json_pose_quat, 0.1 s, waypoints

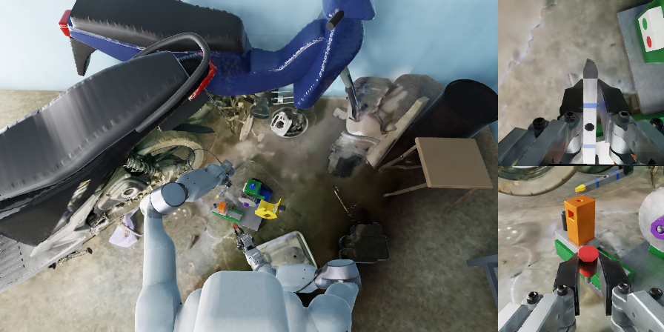R 400 55 141, 81 50 -31, 53 -85 0, 16. L 637 109 158, 28 -14 -95, -59 -81 -5, 12. Camera 58 -6 1557, 44 0 -90, 2 -100 1
{"right": {"position": [0.400, 0.055, 0.141], "rotation": [0.162, -0.777, -0.224, -0.565], "gripper": 0.016}, "left": {"position": [0.637, 0.109, 0.158], "rotation": [0.022, 0.938, -0.309, 0.154], "gripper": 0.012}}

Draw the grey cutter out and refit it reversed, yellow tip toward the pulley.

{"right": {"position": [0.400, 0.056, 0.141], "rotation": [0.161, -0.778, -0.224, -0.564], "gripper": 0.000}, "left": {"position": [0.573, 0.142, 0.183], "rotation": [0.002, 0.751, -0.621, 0.224], "gripper": 0.000}}
